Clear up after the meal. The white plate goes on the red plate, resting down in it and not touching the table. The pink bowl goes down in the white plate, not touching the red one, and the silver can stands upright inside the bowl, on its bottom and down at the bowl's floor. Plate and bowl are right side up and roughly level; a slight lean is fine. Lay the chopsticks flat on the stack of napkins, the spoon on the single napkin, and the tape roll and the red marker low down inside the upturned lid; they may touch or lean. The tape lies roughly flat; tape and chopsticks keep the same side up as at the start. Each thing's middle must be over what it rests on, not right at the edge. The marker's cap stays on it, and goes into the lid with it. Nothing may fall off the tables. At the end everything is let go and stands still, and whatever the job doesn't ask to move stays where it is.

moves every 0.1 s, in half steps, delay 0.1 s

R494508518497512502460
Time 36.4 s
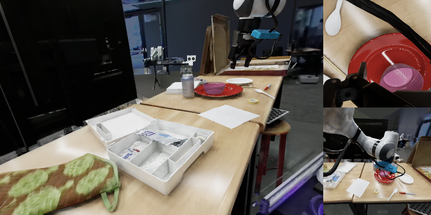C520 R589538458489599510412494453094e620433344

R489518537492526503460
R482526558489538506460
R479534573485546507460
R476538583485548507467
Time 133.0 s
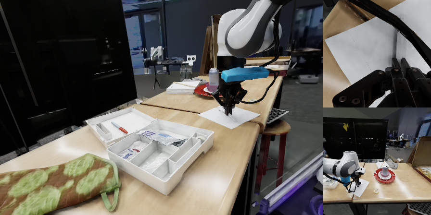C520 R557569402500600500400500493009e617432331

R503500500
R504500502
hold
hold
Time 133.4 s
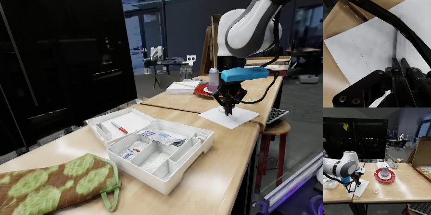C520 R557569402500600500400500493009e617432331

hold
hold
hold
R502500499500498500522
R502500499500498500522
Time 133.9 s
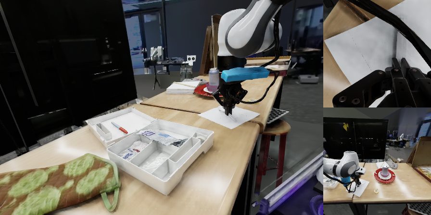C520 R557569402500600500400500493009e618432331

R502498499500498500520
R498498501501498502510
R500496503
R500496503
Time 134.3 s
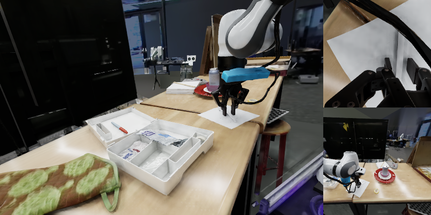C520 R557569401500600500400500493030e618432331

hold
hold
hold
hold
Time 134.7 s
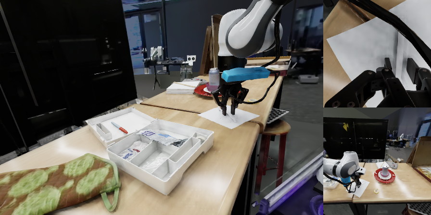C520 R557569402500600500400500493030e618432331

hold
R502474499
R501450502
R525442516499500498536
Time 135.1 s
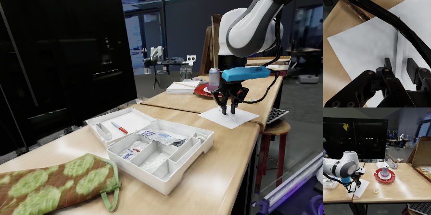C520 R557568402499600501400499492030e619433330

R548442531499500498536
R558450538498502497532
R573466550499502496522
R582478558498500494512
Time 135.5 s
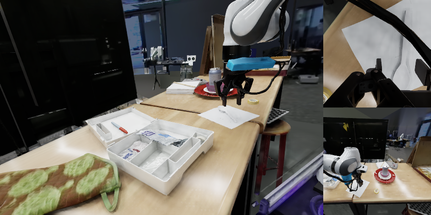C520 R562561405497600501400497493059e624434324

R583486559498500494500
R587488561497500492500
R588488563497500492500
R585488562497500492500
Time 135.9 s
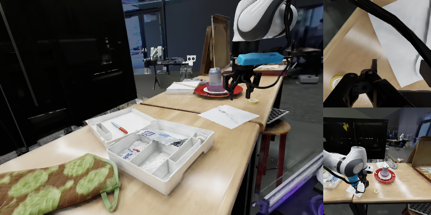C520 R573559413497600501400497493066e625434323

R584490561497500492500
R579492557497500492500
R571496554495500491500
R564498549495500491500
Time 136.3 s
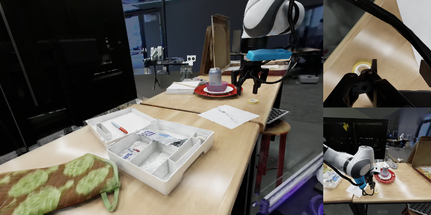C520 R583557420496600502400496493066e625434323

R550500540495500491500
R545502534495500491500
R539502530495500491500
R539500530495500491500
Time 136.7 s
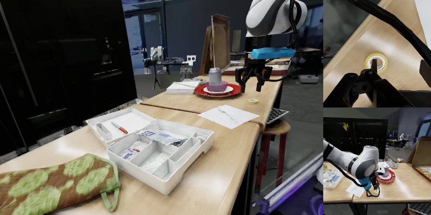C520 R588557424496600503400496492066e625434325

R538500529495500491500
R538500529494500492500
R537502527494502492500
R537502527493502491500
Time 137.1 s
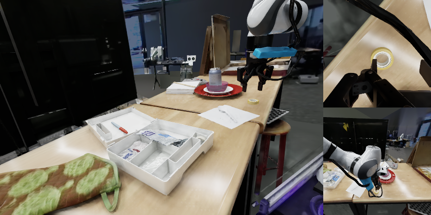C520 R591556426496600503400496492066e625434326

R534502524494502489500
R529502520495500491500
R525502516495500491500
R524502514494500492500
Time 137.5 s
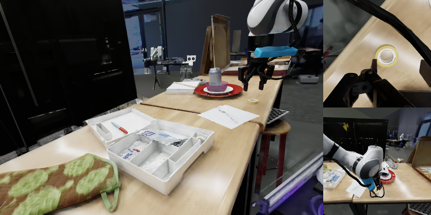C520 R592556427496600502400497493066e624433327

R521502514495500491500
R521502514495500491500
R517504512495500494500
R510504510496502495500
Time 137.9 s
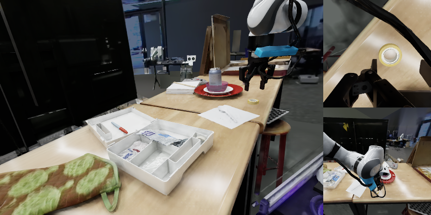C520 R594556428498600501400498492066e624433328

R504502505
hold
hold
R498498497
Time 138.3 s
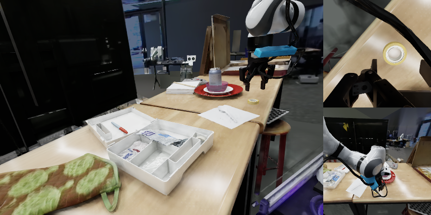C520 R595557430500600500400500493066e623433330

R498498497
hold
hold
hold
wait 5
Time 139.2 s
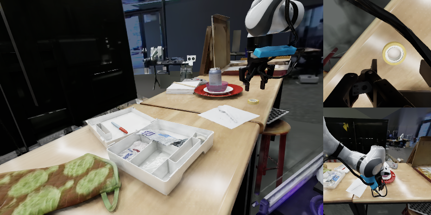C520 R595557430500600500400500493066e623433330

hold
hold
R500500497
R500502497
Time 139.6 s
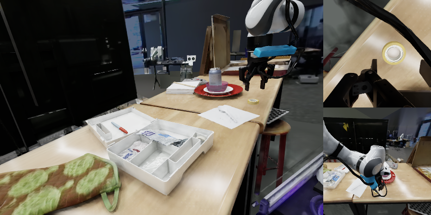C520 R595556430500600500400500493066e623433330

hold
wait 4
R500524503
R501548504
R499566506
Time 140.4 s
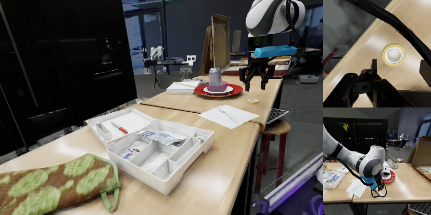C520 R595557429500600500400500493066e623433330

R501578507
R500570510
R502558512
R503540513
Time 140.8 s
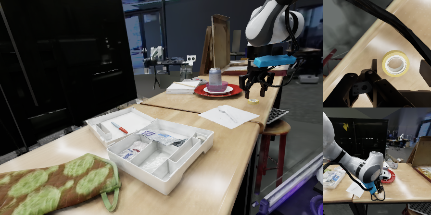C520 R595565428500600500400500493066e621432335

R501528514
R503518513501500502460
R503514513501500502460
R502510512501500502460
